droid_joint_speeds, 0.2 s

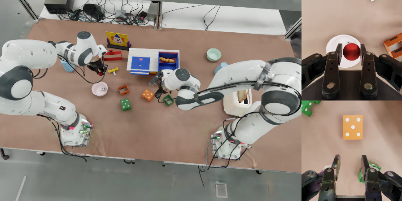R joints 53 -2 13 -146 -9 165 15, 215 -29 178, 17 30 -94, 87 -49 0, 34. L joints -18 -20 -7 -159 -3 140 -20, 339 385 166, -1 1 -100, 0 -100 -1, 31. Camera -292 -4 1190, 40 2 -92, 8 -100 2

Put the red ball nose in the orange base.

[0.00, 0.00, 0.00, 0.00, 0.00, 0.00, 0.00, 0.60, -0.12, 0.07, -0.18, 0.05, -0.08, 0.02, -0.24, 1.00]
